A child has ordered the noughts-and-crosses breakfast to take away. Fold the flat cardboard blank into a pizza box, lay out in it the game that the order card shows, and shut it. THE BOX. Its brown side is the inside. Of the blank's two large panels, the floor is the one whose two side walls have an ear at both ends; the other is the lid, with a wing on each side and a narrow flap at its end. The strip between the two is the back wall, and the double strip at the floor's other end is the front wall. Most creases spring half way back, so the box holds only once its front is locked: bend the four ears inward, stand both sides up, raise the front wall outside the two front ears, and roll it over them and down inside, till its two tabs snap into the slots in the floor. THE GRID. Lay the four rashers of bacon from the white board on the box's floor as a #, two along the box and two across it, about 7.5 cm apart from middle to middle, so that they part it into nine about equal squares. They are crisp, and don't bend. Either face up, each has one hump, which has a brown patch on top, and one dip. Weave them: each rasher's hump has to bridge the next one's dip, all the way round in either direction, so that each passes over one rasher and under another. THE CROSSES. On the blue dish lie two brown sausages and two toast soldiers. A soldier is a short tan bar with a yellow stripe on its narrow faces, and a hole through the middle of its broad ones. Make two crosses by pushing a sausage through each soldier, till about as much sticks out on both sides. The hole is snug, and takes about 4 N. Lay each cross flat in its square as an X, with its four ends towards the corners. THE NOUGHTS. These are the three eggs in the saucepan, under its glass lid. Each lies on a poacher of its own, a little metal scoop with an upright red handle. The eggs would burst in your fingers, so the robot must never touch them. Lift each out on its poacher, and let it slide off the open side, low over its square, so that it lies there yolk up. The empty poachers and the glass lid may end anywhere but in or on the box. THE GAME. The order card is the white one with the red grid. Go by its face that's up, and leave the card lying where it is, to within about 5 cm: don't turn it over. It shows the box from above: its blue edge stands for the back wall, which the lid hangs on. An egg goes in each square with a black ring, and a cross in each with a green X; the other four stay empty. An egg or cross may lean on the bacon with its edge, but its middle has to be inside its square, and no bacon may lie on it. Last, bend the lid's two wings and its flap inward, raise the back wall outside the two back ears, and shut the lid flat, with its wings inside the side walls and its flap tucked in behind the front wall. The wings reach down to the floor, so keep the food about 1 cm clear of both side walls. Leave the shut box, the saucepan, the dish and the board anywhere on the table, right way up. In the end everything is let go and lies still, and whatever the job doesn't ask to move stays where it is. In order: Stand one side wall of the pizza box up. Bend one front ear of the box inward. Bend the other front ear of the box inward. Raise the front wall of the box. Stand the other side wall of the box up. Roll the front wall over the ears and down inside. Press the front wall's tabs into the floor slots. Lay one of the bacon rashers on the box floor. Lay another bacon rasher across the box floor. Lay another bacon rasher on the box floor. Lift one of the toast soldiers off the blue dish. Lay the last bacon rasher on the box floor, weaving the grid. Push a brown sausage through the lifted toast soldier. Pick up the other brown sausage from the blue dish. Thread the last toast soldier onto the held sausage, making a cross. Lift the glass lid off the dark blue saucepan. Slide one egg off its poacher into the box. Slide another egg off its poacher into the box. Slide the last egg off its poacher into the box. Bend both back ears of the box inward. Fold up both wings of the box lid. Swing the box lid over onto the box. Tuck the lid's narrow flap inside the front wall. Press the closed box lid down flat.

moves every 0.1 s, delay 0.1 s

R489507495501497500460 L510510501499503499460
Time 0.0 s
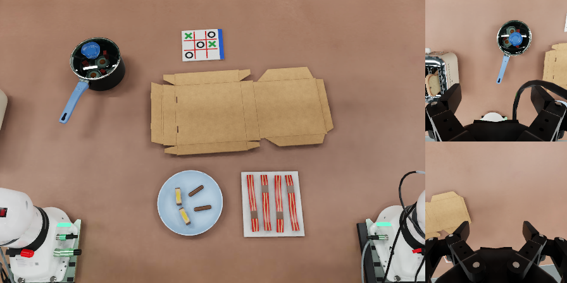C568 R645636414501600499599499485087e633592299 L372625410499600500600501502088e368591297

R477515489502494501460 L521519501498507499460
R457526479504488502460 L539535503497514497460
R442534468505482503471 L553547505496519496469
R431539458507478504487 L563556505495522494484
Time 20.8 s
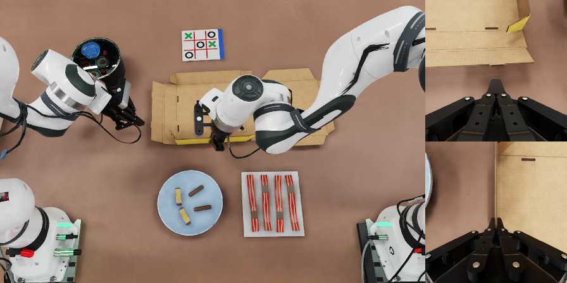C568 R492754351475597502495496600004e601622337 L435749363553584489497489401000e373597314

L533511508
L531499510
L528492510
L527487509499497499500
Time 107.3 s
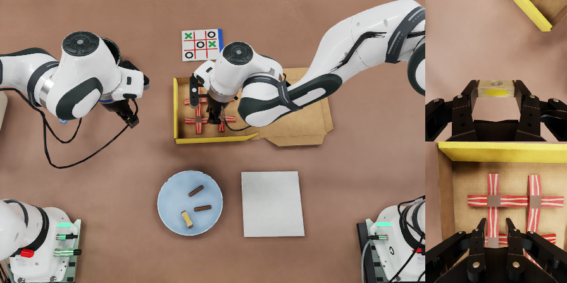C568 R490750372480598502494497600034e600627339 L430724356500600500570500429052e371589279

R495467453505491486500
R491475434508488480500
R486484421510486477500
R482490418511485475500
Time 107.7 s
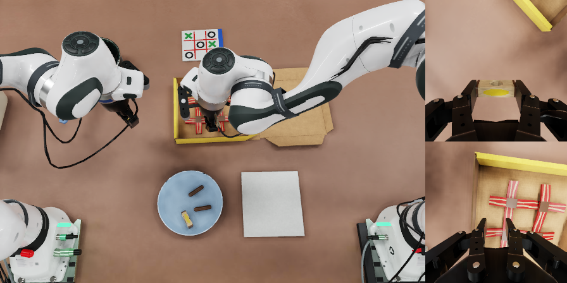C568 R487742356497600507480492598034e594621331 L430724356500600500570500429052e371589279

R481494423512485475500
R481498428511486474500
R480503431508486474500
R477509430506487473500
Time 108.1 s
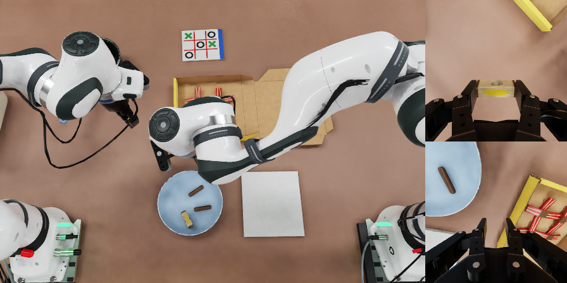C568 R484736333519596521462487592034e580622318 L430724356500600500570500429052e371589279

R477523435503488473500e430570454
R477535439501488473500
R482547461499491479500
R487553480497494484500
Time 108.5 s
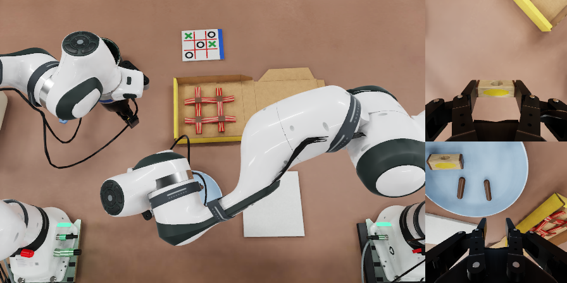C568 R479736311539586533447491585034e563634303 L430724356500600500570500429052e371589279

R493545498496498490500
R498531508495500493500
R500518510495500496500
R500510507496500497500
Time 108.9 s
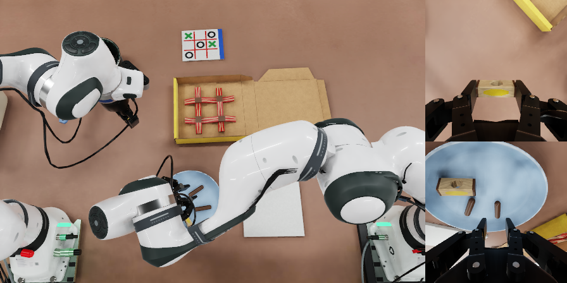C568 R476747307546582535445496583034e555648296 L430724356500600500570500429052e371589279

R501508503496499497500
R503509501496499497500
R503511500496499498500
R502511499497500498500
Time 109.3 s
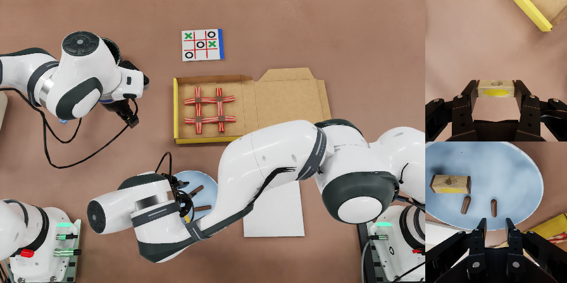C568 R476746308546582534444498583034e555649296 L430724356500600500570500429052e371589279

R501508499
R500503500
hold
R499497500
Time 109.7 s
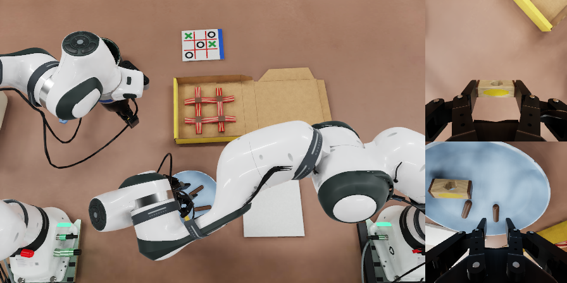C568 R476749308548582532444501583034e554652297 L430724356500600500570500429052e371589279

R500497500
R501498500
hold
hold
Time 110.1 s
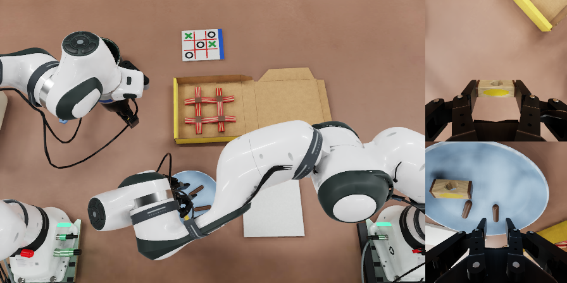C568 R476749308548582532444501583034e554652297 L430724356500600500570500429052e371589279

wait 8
R500498501
R500498501
R500498501
hold
hold
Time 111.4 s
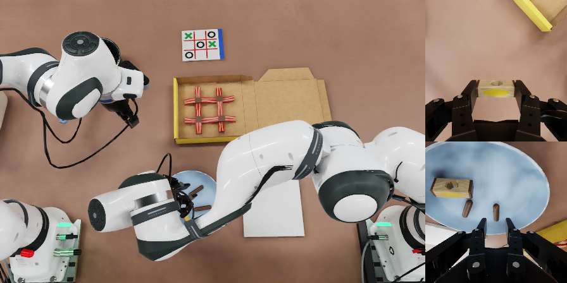C568 R476749308548582532444501583034e554652297 L430724356500600500570500429052e371589279

hold
hold
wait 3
R499510499 L512499502496498498490
R499519499 L525499504493495495490
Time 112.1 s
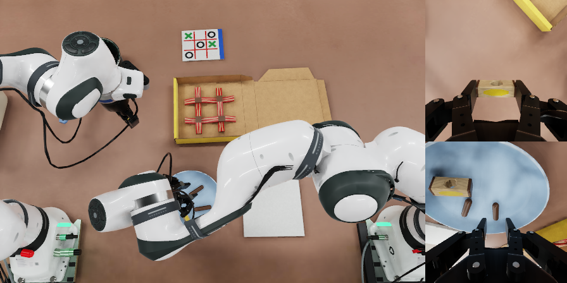C568 R476749308548582532444500583034e554652297 L430724356500600500570500429052e371589279

R499522499 L549498507486490490490
R498524498 L569501511480486486490
R497521497 L583506515475484484490
R496519497 L590512520472483484490
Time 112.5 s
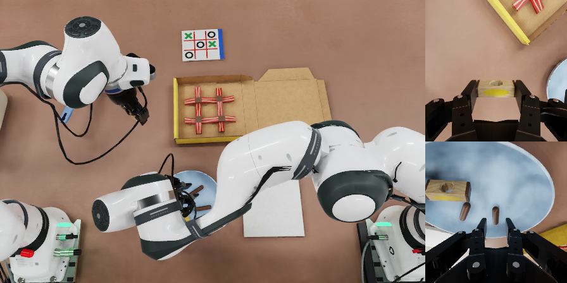C568 R477752309548581533443501582034e554652297 L441719356510599490577486438052e373589283

R495515497 L593515523470483484490
R495512498 L595517525469484485490
R494510498 L596516526468484486490
R494509498 L596514526467484486490
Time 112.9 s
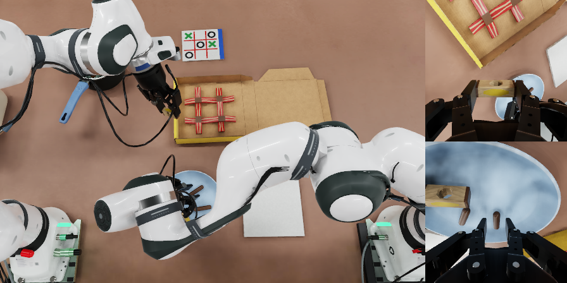C568 R478754309548581532443501582034e554654297 L466717359528590467582459459052e384594300

R494509498 L592510524467484488490
R494508498 L588508521468485489490
R495508498 L565503510477488491490
R495505497 L544499499485492493490
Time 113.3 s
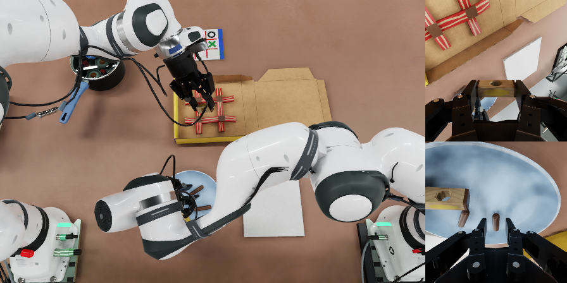C568 R477756309548582532443501582034e554654297 L490717362541574447581444485052e396604318

R496503497 L525499497491494495490
R497500498 L514498499494495496490
R498499499 L508500503496495496490
R500498499 L506502505496495497490
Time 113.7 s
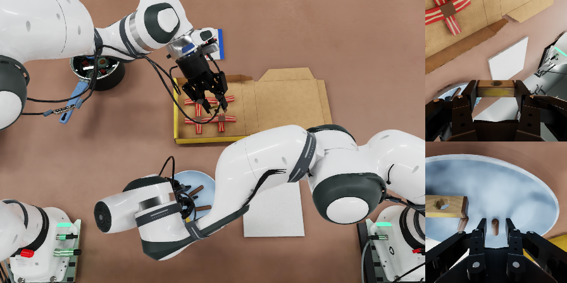C568 R476757308547582532444500583034e553656297 L497716360544569442580441491052e399608322

R501498500 L505502505496495497490
R502499500 L506502505496495497490
R503499500 L504504504497496497490
R502499500 L503506502498498498490
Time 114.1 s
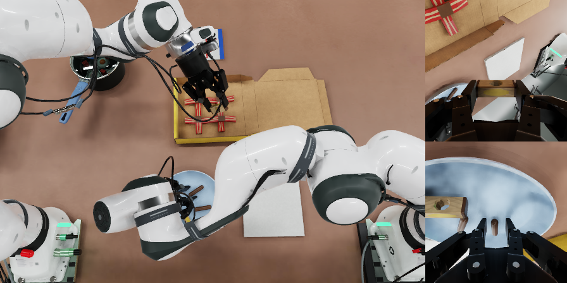C568 R476757308547582532444500583034e553656297 L498715361547567442579440495052e398608322

R502499500 L502508501
L502507500
R501499500500500500466 L502504500
R501500500500500500466 L502502502
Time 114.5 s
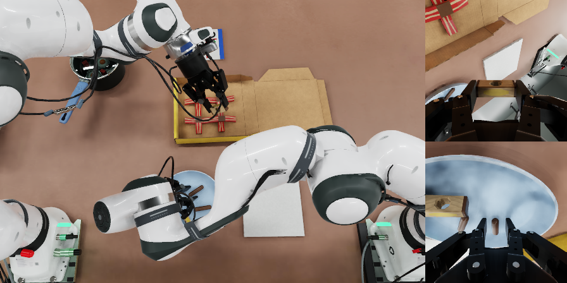C568 R476757308548582532444500583033e553656296 L498717361548565441579439498052e398609324

R501500500500500500467 L502500502
R501500500500500500484 L501499502
R501500500500500500488 L501499502
R501500500500500500488
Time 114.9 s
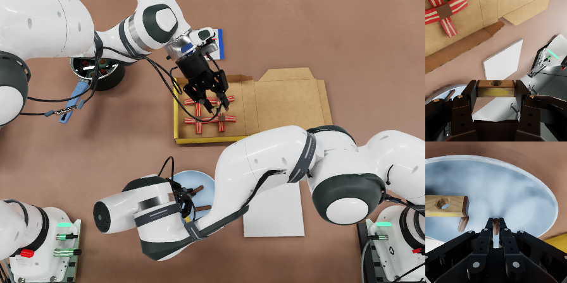C568 R476757308548582532444500583012e553656296 L499717361548565442579439497052e398609324

R501500500500500500488
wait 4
R501494500
R501489500
R501478501
R500469502
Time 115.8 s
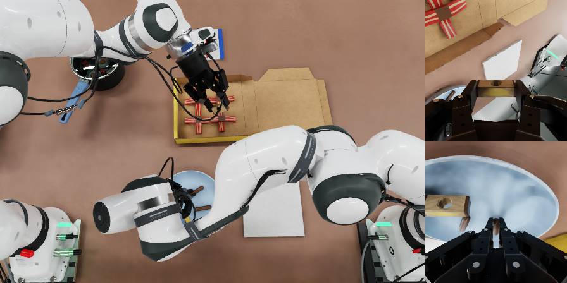C568 R476756307548582532444500583012e553655297 L499717361549565442579438496052e398609324

R503456511504498508490
R506447519507496515490
R513443529510493523490
R521453528509493520490
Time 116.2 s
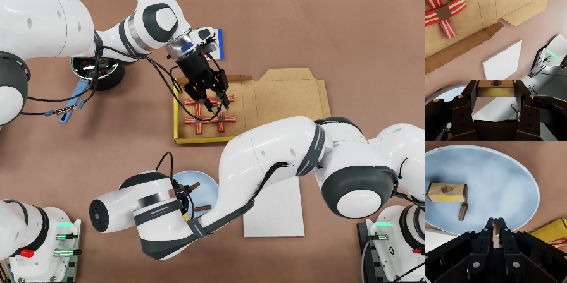C568 R473747309540585535443493582012e557647299 L499717361549565442579438496052e398609324

R533451535512492524490
R537451541514491530490
R538448546515489536490
R545443550515489538490
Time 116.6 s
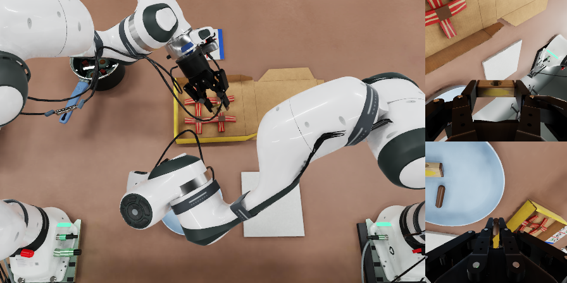C568 R473732319510588546443467575012e573622306 L499717361549565442579438496052e398609324

R550440552514490539490
R551442552512490538490
R548447549510491536490
R540460536506494525490
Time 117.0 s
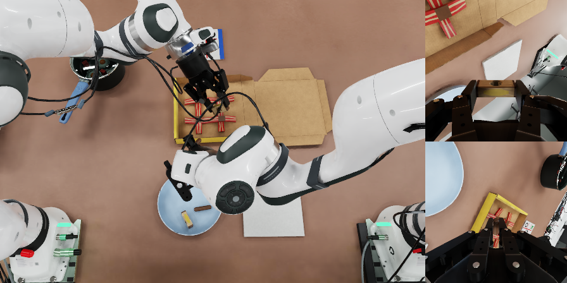C568 R480716334467576556455435561012e597601300 L499717361549565442579438496052e398609324

R533474531503498515490
R523483528501500509490
R512488520501501506490
R507491514500501504490
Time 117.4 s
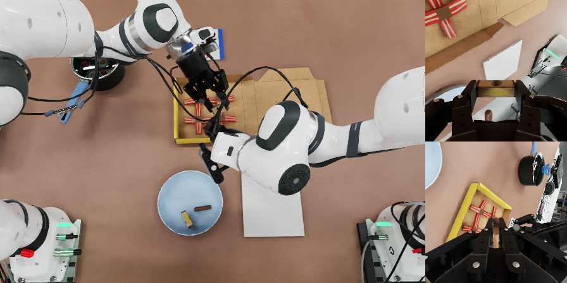C568 R489710343452566558464425556012e607595294 L499717361549565442579438496052e398609324

R504491508
R502490504
R502490504
R502490504
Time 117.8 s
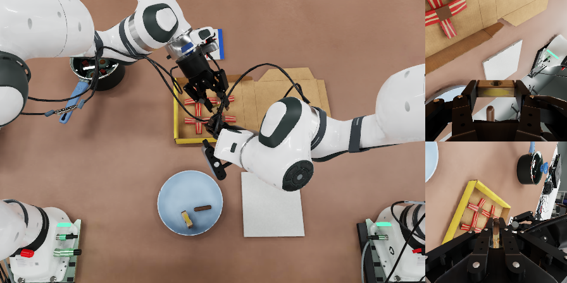C568 R490710345452566558464425556012e608595294 L499717361549565442579438496052e398609324

R502490505
R502491504
R501494502
R501497499
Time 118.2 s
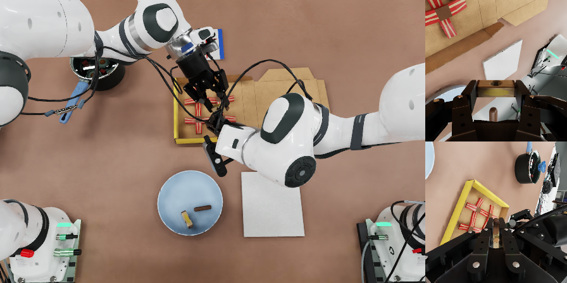C568 R490708346451565558466425556012e609594293 L499717361549565442579438496052e398609324

R501500498
R501502498
R500502499
hold
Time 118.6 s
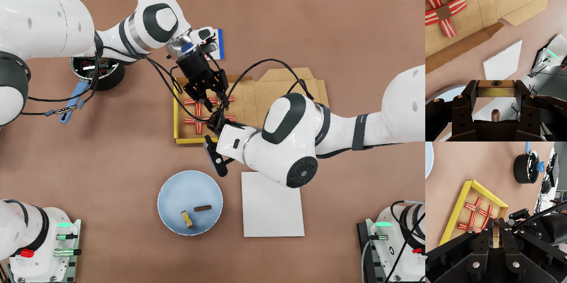C568 R491708346451565558466424556012e609594292 L499717361549565442579438496052e398609324

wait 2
R502503504
R503505509
R505507512
R505509513
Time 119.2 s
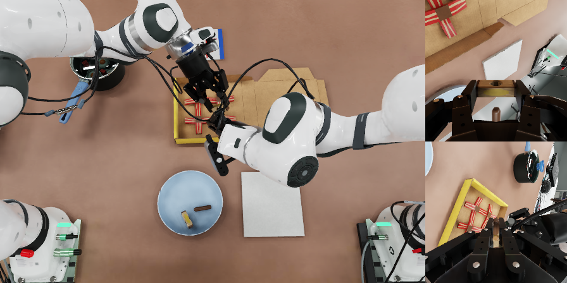C568 R492708347451565558467424556012e609594292 L499717361549565442579438496052e398609324

R504509511
R502510508
R500509505
R498509503
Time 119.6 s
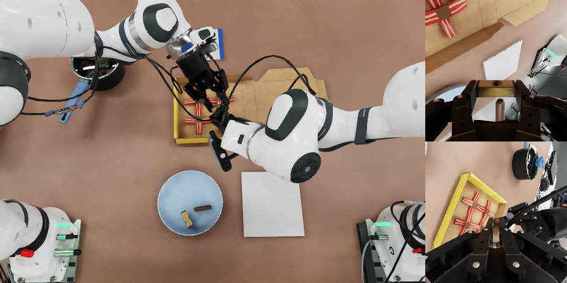C568 R493709350451564560467423555012e609594293 L499717361549565442579438496052e398609324

R498508502
R497508501497499499490
R497508501497499499490
R497508502
R497508502
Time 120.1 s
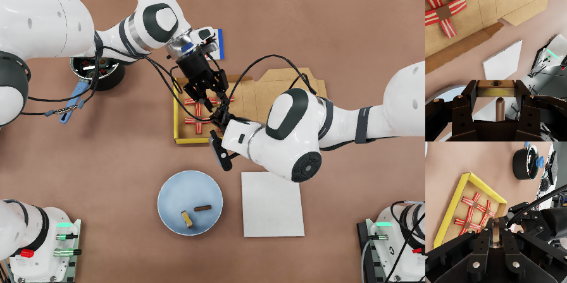C568 R494709350451564559467424555012e609594293 L499717361549565442579438496052e398609324

R497506502
R495504501
R494500500
R495499500
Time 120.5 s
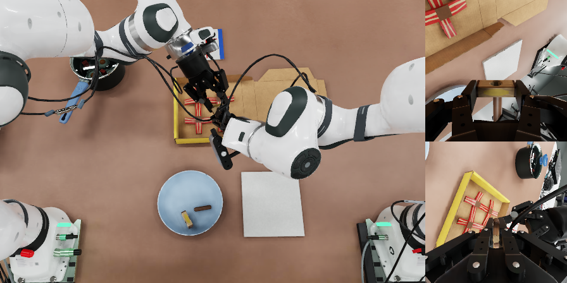C568 R494711351451566558467425557012e609595295 L499717361549565442579438496052e398609324

R497498500
R500499502
R503501503
R504502505
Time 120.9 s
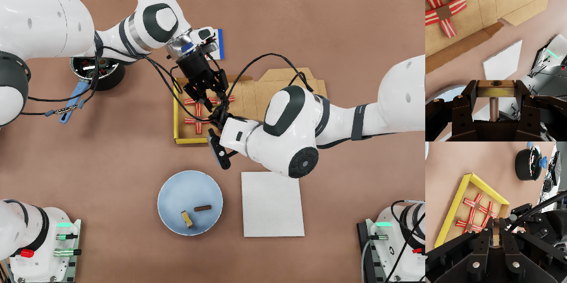C568 R493711351451566557466425557012e608595296 L499717361549565442579438496052e398609324

R504503506
R505505507
R505505508
R505506509
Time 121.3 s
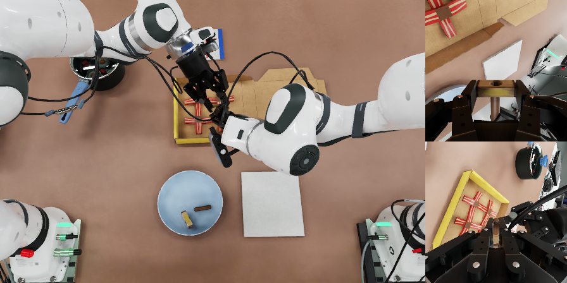C568 R494711353451566558465425556012e608595296 L499717361549565442579438496052e398609324

R506507511
R506507512
R506507512499502502490
R506507511499502502490
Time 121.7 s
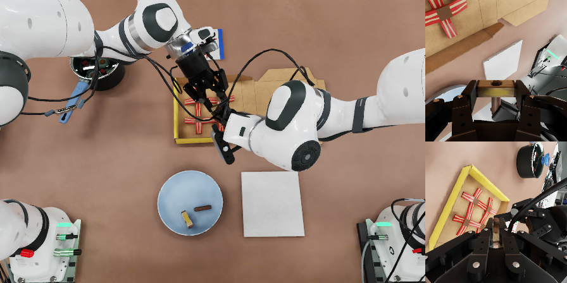C568 R495713356451565558464425555012e608596298 L499717361549565442579438496052e398609324

R505506510498502502490
R504505508498502502490
R504504507498502502490
R503503505499502502490
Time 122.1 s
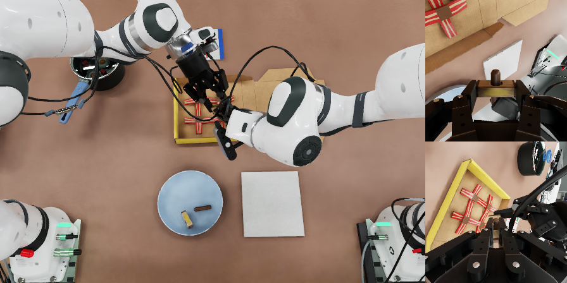C568 R496715358451566557464425555012e608596300 L499717361549565442579438496052e398609324

R503503505499503502490
R503503504499503502490
R503503504499503502490
R503503504499503502490
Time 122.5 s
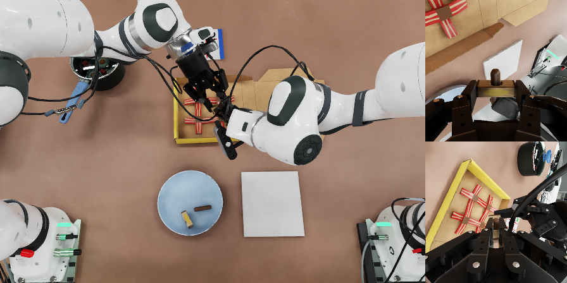C568 R496715359451566557464425555012e608596300 L499717361549565442579438496052e398609324

R503503504499503502490
R503503504
R503503504
R502503503
